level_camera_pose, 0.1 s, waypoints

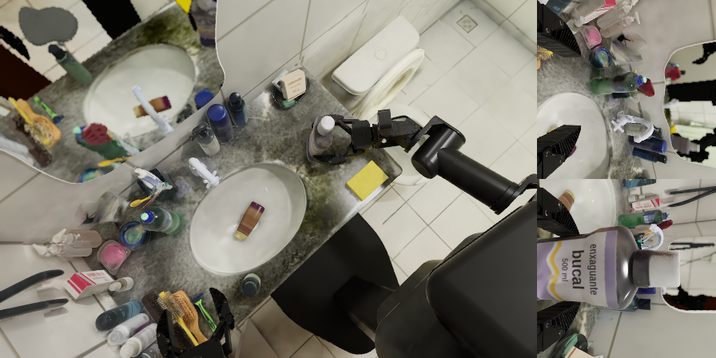R 128 836 280, -98 21 -2, -2 1 100, 86. L -161 686 -116, -38 57 73, 90 7 42, 91. Camera 912, 0 98 20, 100 0 0
R532709320402521498498501600086 L460672221462557573590507542091

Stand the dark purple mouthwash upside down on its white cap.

R532700318401517497499511599045 L463675219451551571587537534072
